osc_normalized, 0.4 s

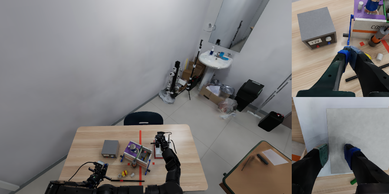R 398 -183 110, 10 -11 -99, -2 -99 11, 22. L 212 226 247, 78 -34 -53, -40 -92 0, 0. Camera -86 -20 1222, 70 -3 -71, -3 -100 2

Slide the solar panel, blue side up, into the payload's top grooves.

[-0.056, -0.035, 0.190, 0.113, -0.058, -0.097, 0.30, 0.000, 0.000, 0.000, 0.000, 0.000, 0.000, 1.00]
